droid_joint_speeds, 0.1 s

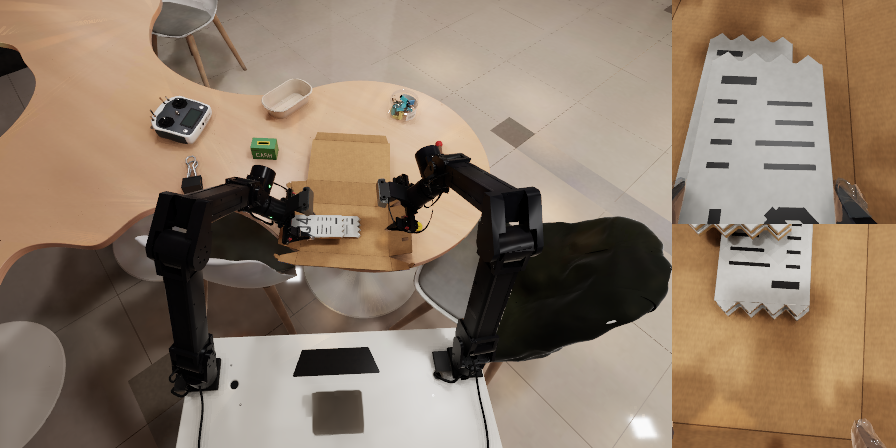R joints 7 110 79 -48 -33 -76, 380 -163 67, 4 56 -83, 100 -7 0, 86. L joints -19 116 76 -30 48 68, 367 54 45, -4 -77 -64, -100 5 1, 70. Camera -145 12 875, 53 -3 -85, -5 -100 1

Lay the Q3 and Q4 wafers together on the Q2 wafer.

[0.00, 0.00, 0.00, 0.00, 0.00, 0.00, 0.00, 0.00, 0.00, -0.02, 0.05, 0.01, -0.02, 0.29]
